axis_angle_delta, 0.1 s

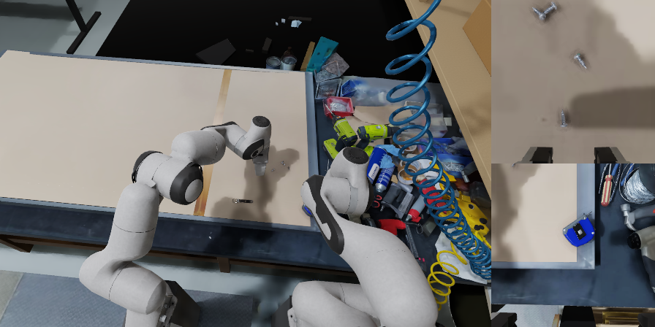R 330 -301 264, -1 2 -100, 0 -100 -2, 78. L 604 -54 63, -1 -2 -100, -99 -12 1, 28. Camera -127 -40 1154, 55 3 -83, 9 -100 2

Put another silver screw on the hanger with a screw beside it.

left position: 0.9 -0.1 -0.8; rotation: 0.81 -0.54 0.22 1.1; gripper: 2.8
